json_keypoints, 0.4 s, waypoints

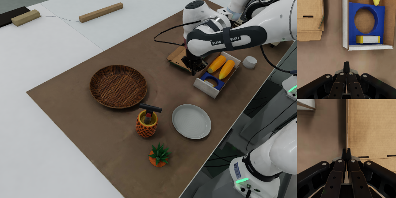R 539 -174 45, 0 8 -100, 99 10 1, 4. L 464 248 105, -24 -19 -95, -97 -6 25, 0. Camera 237 973 761, 33 -52 -79, -74 -66 13
{"right": {"points": [538.0, -183.4, 164.7, 526.7, -175.3, 44.9, 550.4, -172.8, 45.2]}, "left": {"points": [492.4, 270.6, 218.9, 454.2, 247.0, 107.2, 473.8, 248.3, 102.0]}}

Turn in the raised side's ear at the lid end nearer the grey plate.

{"right": {"points": [505.6, -142.6, 154.2, 493.4, -135.2, 34.7, 513.3, -133.5, 34.4]}, "left": {"points": [495.3, 258.8, 213.1, 457.3, 234.8, 101.4, 476.6, 236.2, 96.3]}}
